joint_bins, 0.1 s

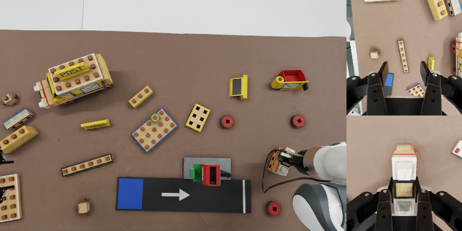R joints 12 -15 -13 -150 -4 135 28, 414 -405 84, -1 0 -100, -41 -91 0, 32. L joints 4 -31 -6 -132 -3 101 -94, 389 409 293, -1 0 -100, 99 12 -1, 57. Camera 450 10 878, 15 -2 -99, 0 -100 2

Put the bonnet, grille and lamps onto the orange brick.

128 128 128 128 128 128 128 0 128 128 128 128 128 128 128 167
